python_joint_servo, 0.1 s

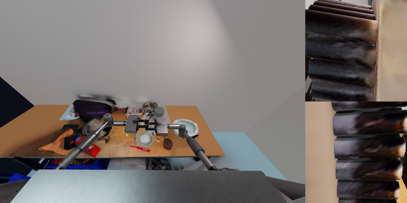R joints 122 -118 -65 -43 81 83 -115, 501 39 220, 0 100 1, 100 0 0, 42. L joints 64 112 -93 -66 -94 72 95, 501 39 256, 0 -100 0, -100 0 0, 42. Torso joints 312. Base. Camera 83 -1 832, 77 0 -64, 0 -100 1
right.servo_j([2.136, -2.051, -1.134, -0.753, 1.418, 1.453, -2.001])
right.gripper.move(0.042)
left.servo_j([1.114, 1.949, -1.619, -1.156, -1.641, 1.251, 1.663])
left.gripper.move(0.042)
torso.move(0.312)
base.move(0.000, 0.000, 0.000)

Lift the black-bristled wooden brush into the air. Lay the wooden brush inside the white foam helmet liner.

right.gripper.move(0.027)
left.gripper.move(0.060)
